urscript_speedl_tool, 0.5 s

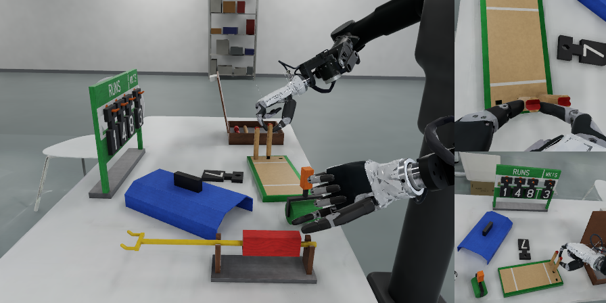R 120 270 878, -16 87 -47, -98 -19 0, 12, tips -1 110 195, -2 156 203, -11 117 143, -31 122 144, -48 130 145. L 121 287 444, -82 52 -23, 1 42 91, 67, tips 26 86 198, 27 178 208, 31 119 145, 49 121 142, 66 128 140. Camera 370, 1 36 93, 100 -1 0

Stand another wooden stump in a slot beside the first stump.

speedl(in_tool([-0.003, -0.001, 0.009, 0.00, 0.00, 0.00]), a=5) # right
rq_move(250) # right
set_thumb([0.000, 0.000, 0.000]) # right
set_index([0.000, 0.000, 0.000]) # right
set_middle([0.000, 0.000, 0.000]) # right
set_ring([0.000, 0.000, 0.000]) # right
set_little([0.000, 0.000, 0.000]) # right
speedl(in_tool([0.000, 0.000, 0.000, 0.00, 0.00, 0.00]), a=5) # left
rq_move(63) # left
set_thumb([0.000, 0.000, 0.000]) # left
set_index([0.000, 0.000, 0.000]) # left
set_middle([0.000, 0.000, 0.000]) # left
set_ring([0.000, 0.000, 0.000]) # left
set_little([0.000, 0.000, 0.000]) # left
